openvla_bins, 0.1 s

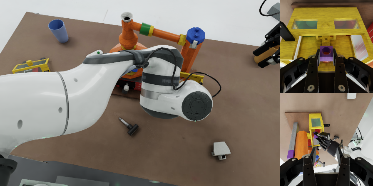R 348 -101 517, -53 46 71, -12 79 -61, 48. L 168 -37 735, 12 -19 97, -98 -19 8, 30. Camera 763, 1 -46 -89

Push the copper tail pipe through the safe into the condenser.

128 128 128 128 128 128 140 129 127 128 129 128 128 0
